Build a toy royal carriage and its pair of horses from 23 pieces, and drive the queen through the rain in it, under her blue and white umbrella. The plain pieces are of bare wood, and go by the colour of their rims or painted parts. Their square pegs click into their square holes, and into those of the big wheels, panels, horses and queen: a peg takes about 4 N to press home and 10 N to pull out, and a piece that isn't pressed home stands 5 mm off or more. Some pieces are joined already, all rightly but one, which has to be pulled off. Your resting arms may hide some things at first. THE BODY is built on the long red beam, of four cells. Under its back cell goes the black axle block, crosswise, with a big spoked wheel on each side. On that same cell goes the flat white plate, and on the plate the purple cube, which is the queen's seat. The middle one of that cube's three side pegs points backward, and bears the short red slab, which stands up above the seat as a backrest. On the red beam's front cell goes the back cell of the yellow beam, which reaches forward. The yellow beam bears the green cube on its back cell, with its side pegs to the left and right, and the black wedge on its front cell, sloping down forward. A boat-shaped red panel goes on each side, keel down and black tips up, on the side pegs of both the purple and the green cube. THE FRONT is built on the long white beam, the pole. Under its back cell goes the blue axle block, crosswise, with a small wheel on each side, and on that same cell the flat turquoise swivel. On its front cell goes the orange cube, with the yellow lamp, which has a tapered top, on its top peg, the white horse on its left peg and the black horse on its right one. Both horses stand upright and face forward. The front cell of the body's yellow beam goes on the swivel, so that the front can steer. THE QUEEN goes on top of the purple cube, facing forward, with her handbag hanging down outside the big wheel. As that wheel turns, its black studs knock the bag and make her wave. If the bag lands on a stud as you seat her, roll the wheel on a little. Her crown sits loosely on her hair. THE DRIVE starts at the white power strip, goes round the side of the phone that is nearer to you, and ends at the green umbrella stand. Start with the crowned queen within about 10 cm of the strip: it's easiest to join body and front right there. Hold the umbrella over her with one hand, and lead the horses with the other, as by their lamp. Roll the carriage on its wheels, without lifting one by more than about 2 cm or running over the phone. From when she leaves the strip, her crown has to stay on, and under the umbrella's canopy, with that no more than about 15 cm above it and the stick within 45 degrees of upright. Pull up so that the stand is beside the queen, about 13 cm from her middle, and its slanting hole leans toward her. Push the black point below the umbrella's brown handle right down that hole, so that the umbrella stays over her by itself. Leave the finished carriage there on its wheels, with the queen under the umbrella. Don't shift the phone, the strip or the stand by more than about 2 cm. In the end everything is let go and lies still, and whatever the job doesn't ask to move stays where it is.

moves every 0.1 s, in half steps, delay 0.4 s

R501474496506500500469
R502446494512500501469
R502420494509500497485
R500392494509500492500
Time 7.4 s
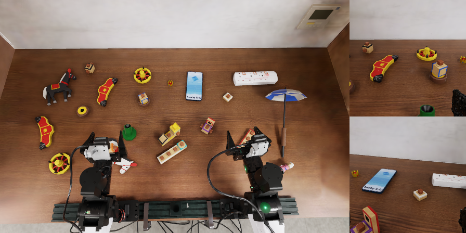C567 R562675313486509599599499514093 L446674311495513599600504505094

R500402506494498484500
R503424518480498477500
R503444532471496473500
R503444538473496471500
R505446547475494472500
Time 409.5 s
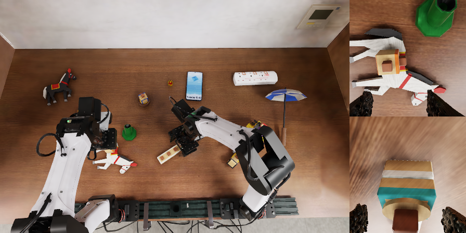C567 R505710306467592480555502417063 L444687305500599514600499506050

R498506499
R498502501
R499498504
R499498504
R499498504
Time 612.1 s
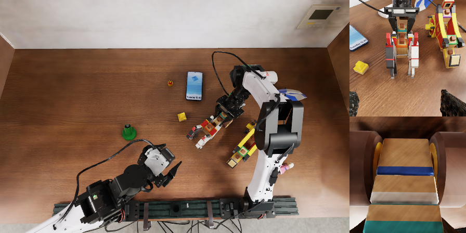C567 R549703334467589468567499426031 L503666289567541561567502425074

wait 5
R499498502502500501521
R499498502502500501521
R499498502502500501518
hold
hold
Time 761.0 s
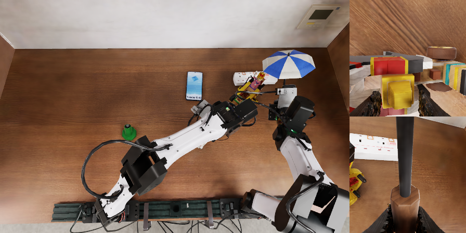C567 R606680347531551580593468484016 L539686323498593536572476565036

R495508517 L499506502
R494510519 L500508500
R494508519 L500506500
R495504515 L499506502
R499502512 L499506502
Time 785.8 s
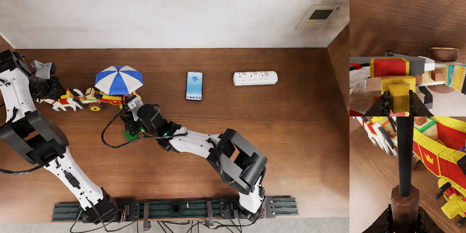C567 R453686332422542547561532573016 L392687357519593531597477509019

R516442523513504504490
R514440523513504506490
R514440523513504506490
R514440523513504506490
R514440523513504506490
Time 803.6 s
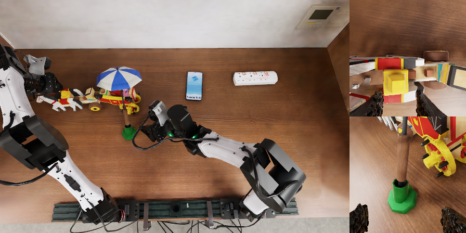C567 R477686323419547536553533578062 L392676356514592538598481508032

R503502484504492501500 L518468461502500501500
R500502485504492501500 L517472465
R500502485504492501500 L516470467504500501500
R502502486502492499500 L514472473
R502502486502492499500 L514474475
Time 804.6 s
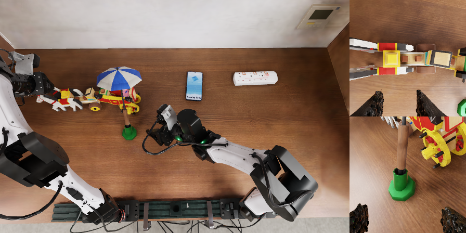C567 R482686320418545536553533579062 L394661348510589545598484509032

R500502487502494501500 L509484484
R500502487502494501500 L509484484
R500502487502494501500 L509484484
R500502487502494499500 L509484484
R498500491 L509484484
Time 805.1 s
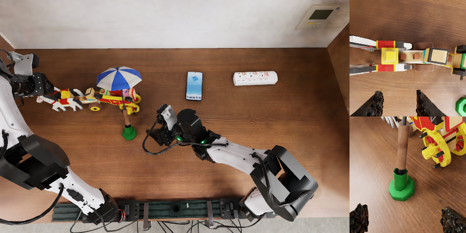C567 R482686320418545536552533579062 L395659347510589545598485509032

R500498494 L509484484
R499500496 L508486488
R499500496 L507494490
R499500496 L505498489
R499500496 L505498491
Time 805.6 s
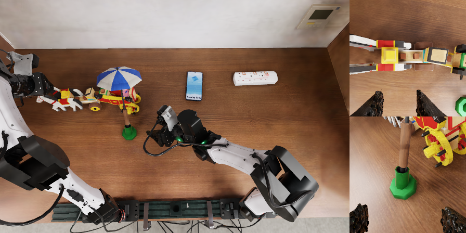C567 R482686319418545535551532580062 L395659346509589546598485509032

R499500496 L505498491
R499500496 L507496492
R499500496 L507498492
R499502496 L505496491
R499504496 L505498489
R501504498 L505496491
L505496491
L505496491
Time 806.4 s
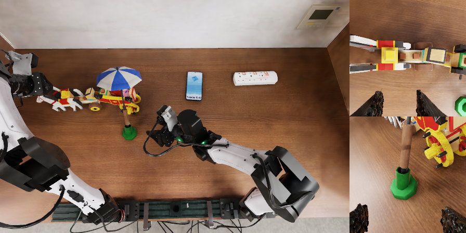C567 R482686319417545535551532580062 L395658346509588546599485509032

L507496492
L505496491
L505496491
L505498491
L504498493
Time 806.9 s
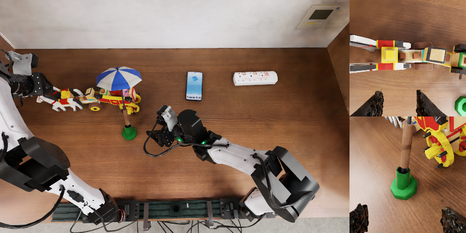C567 R482686319417545534550531580062 L395658346509588546599485509032

L504498493
L504498493
L504498493
L504498493
L504498493
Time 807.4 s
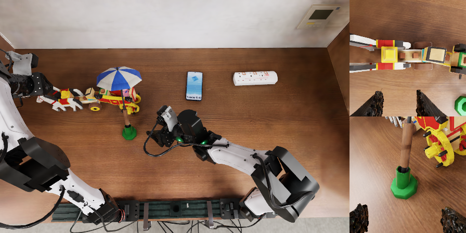C567 R482686319417545534550531580062 L395658346509588546599485509032

done
